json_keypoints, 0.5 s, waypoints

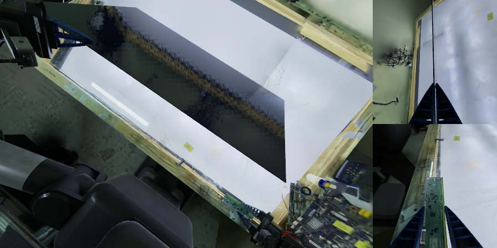R 170 -305 21, -7 82 -57, 100 9 1, 35. L 357 387 335, 50 -65 -58, -76 -1 -65, 3. Camera 351 18 714, -5 10 -99, 58 -80 -11
{"right": {"points": [178.6, -403.2, 89.6, 142.5, -307.6, 21.0, 197.6, -302.4, 21.5]}, "left": {"points": [297.5, 464.5, 404.3, 348.4, 386.7, 327.5, 365.7, 386.9, 342.1]}}

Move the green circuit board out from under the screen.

{"right": {"points": [175.1, -407.4, 77.9, 128.0, -312.8, 9.3, 204.1, -305.8, 9.5]}, "left": {"points": [296.2, 464.0, 403.8, 349.0, 386.7, 328.1, 364.2, 386.8, 341.1]}}
